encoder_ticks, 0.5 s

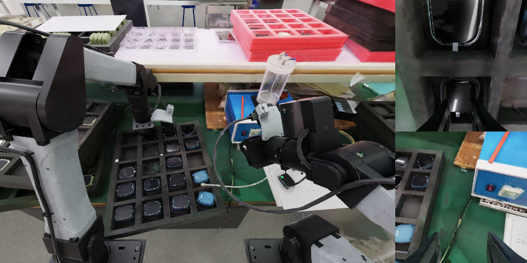R joints 19 38 30 -34 -1 1, 230 -148 159, 70 26 -66, 33 -94 -2, 47. L joints -9 114 80 -55 -1 70, 368 173 47, 4 1 -100, -98 -19 -5, 25. Camera -62 2 516, 69 -2 -72, -1 -100 1
2260,2477,2393,1661,2037,2054,47,1943,3340,2961,1428,2034,2841,25

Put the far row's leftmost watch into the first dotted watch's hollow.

2262,2485,2406,1687,2051,2051,47,1943,3340,2961,1428,2034,2841,24
